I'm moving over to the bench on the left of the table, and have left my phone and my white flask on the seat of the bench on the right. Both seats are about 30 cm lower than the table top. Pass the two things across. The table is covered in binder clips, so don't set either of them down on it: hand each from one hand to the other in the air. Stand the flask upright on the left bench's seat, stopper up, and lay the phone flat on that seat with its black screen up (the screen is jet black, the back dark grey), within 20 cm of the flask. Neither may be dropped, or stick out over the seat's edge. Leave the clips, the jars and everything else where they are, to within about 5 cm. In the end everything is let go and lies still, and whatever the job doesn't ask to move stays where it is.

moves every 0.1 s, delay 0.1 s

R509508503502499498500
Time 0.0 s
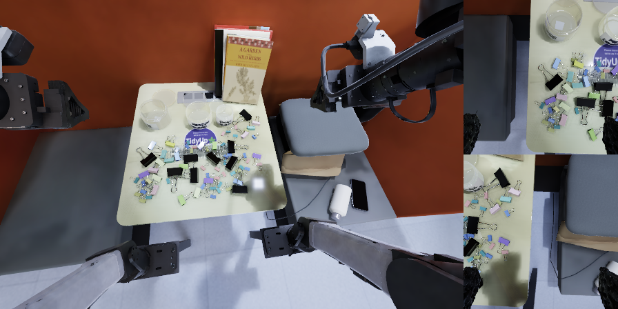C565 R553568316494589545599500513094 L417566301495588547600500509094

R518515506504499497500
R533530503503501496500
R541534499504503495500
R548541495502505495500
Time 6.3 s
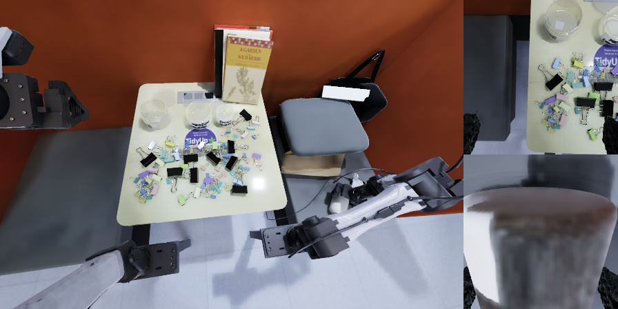C565 R646707286500600500586500450094 L417566301495588547600500509094

hold
R498501500
R497501499
R497501499
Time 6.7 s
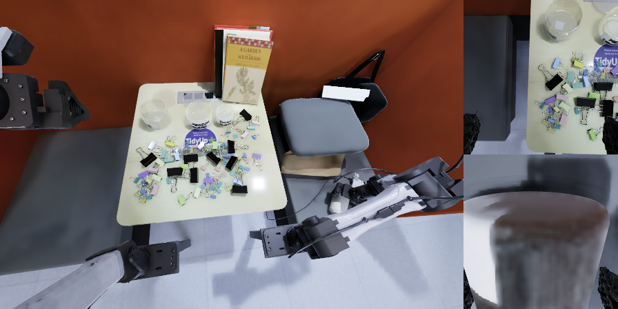C565 R647707286501600500586500450094 L417566301495588547600500509094

R497501499
R497501499
R497501499
R495501498499500502460
R493501498499500503460
R495489498499501502460
R496478499499502501460
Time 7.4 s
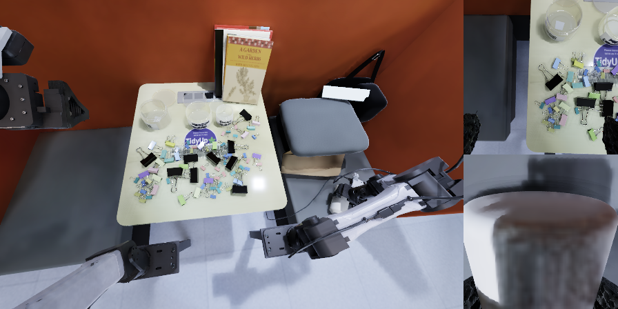C565 R646707286500600501586500450072 L417566301495588547600500509094

R494459504501504499460
R493441510503505497460
R491418518506508494490
R495399529510509490490
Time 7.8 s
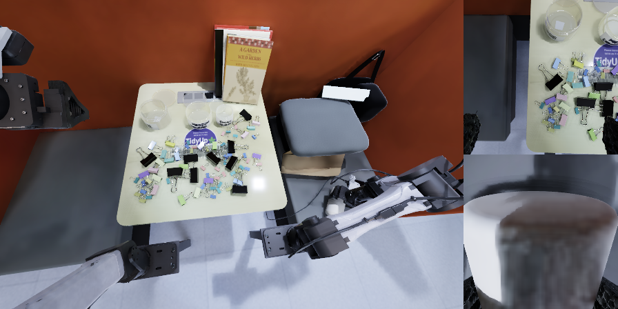C565 R636701282494600498584504446072 L417566301495588547600500509094

R490391537514509488490
R483394540516510489490
R472402537517511492490
R465409534518511495490
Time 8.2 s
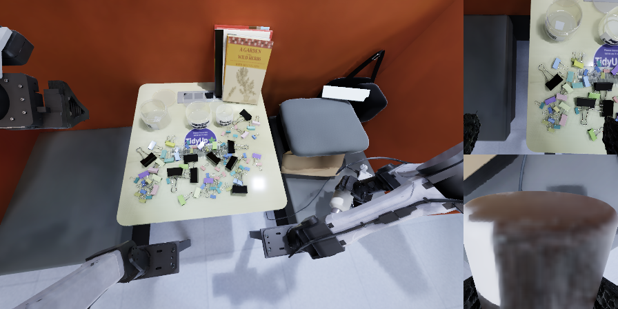C565 R630676289503600506581501442072 L417566301495588547600500509094

R459411532519512499490
R456411531521512501490
R456410532522512503490
R454411533524511505490
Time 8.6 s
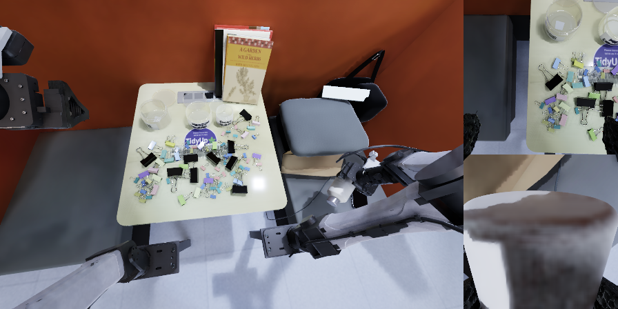C565 R615649297508597521575509434072 L417566301495588547600500509094

R450413534525511508490 L501495508505497497500
R445416533525511510490 L502490516509494494500
R440420532525509513490 L514495515514490485500
R437422532526508514490 L527501512517488477500
